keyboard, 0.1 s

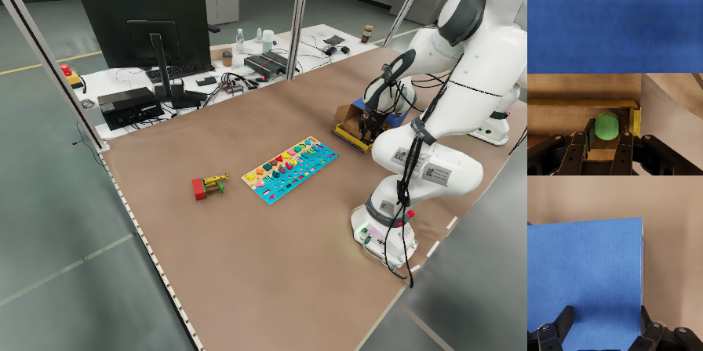R 690 635 1113, -17 97 -15, 73 23 65, 80. L 555 718 904, 0 100 0, 66 0 -75, 32. Camera 752, 6 75 66, 100 -8 0

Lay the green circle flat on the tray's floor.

L> d1 f1 s1 x32
